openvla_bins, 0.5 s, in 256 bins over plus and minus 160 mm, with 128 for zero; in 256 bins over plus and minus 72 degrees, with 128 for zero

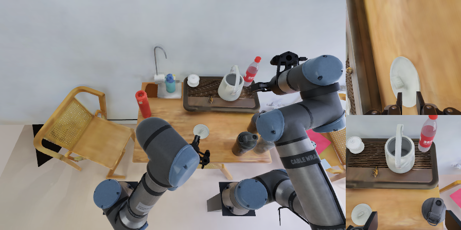R 382 -103 753, 3 3 100, 100 0 -3, 88. L 148 140 1064, 34 -38 86, -20 87 46, 22. Camera 1039, -3 -49 -87

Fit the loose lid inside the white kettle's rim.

128 128 128 128 128 128 255 125 130 116 128 128 128 63
